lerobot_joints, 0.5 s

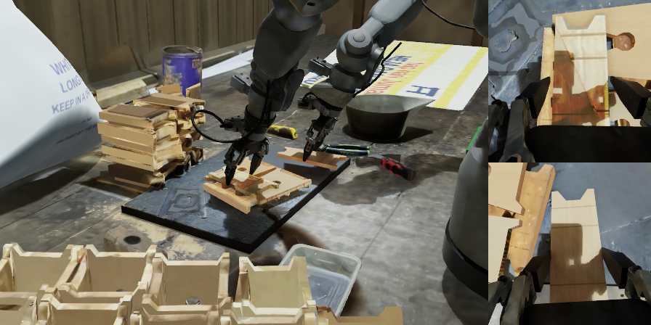R joints -15 57 -69 85 110 -9 49, 430 -116 68, 33 2 -94, 5 -100 -1, 66. L joints 12 -65 66 -67 -103 25 -37, 520 89 59, 33 -7 -94, -22 -98 0, 78. Camera -52 1023 551, 47 -79 -38, -86 -51 0
{"right_j1.pos": -15.3, "right_j2.pos": 56.9, "right_j3.pos": -69.0, "right_j4.pos": 85.4, "right_j5.pos": 109.9, "right_j6.pos": -9.1, "right_j7.pos": 49.5, "right_grip.pos": 65, "left_j1.pos": 12.0, "left_j2.pos": -65.1, "left_j3.pos": 65.8, "left_j4.pos": -67.3, "left_j5.pos": -103.1, "left_j6.pos": 24.6, "left_j7.pos": -37.0, "left_grip.pos": 77}

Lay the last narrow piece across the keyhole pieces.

{"right_j1.pos": -15.1, "right_j2.pos": 57.6, "right_j3.pos": -68.4, "right_j4.pos": 85.3, "right_j5.pos": 110.9, "right_j6.pos": -8.9, "right_j7.pos": 51.0, "right_grip.pos": 25, "left_j1.pos": 11.2, "left_j2.pos": -63.8, "left_j3.pos": 65.2, "left_j4.pos": -70.0, "left_j5.pos": -104.0, "left_j6.pos": 25.2, "left_j7.pos": -38.7, "left_grip.pos": 78}
